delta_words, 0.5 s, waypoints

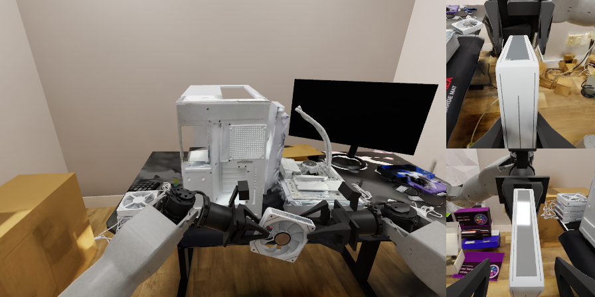R 200 370 417, -100 9 -1, -1 1 100, 59. L 94 383 418, 94 35 -1, 0 -1 -100, 25. Base. Camera 572, 0 38 93, 100 0 0

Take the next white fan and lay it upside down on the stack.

R right 124 up 3 away 6 tipnear 15 cw 20 tipleft 14 open 2 L left 104 up 9 near 3 tipaway 15 ccw 11 tipleft 10 close 25 B500500500
